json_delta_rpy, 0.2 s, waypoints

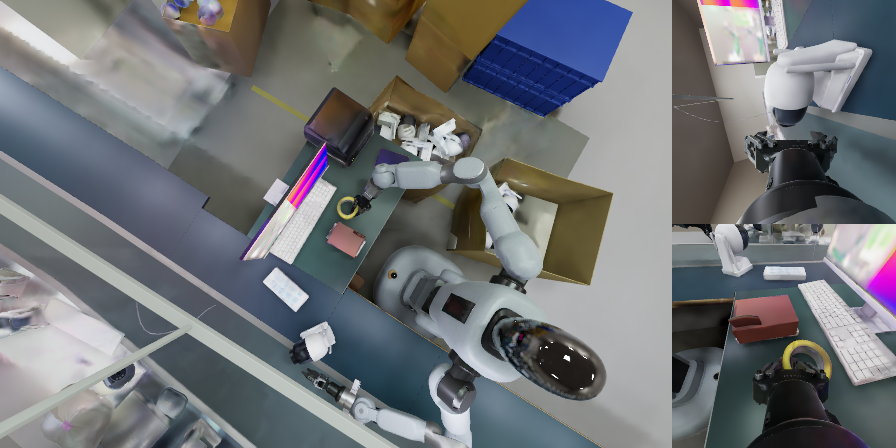R 540 -139 27, 11 64 -76, 99 -17 0, 20. L 362 573 150, 97 7 -24, -25 15 -96, 101. Camera 526 38 1528, 4 -6 -100, -85 -52 0

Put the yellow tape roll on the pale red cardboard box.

{"right": {"position": {"x": -2.5, "y": 0.6, "z": 19.7}, "rotation": {"roll": -0.1, "pitch": 0.2, "yaw": 0.2}, "grip": 0.00}, "left": {"position": {"x": -0.1, "y": -0.1, "z": 0.1}, "rotation": {"roll": 0.0, "pitch": 0.0, "yaw": -0.1}, "grip": 1.00}}
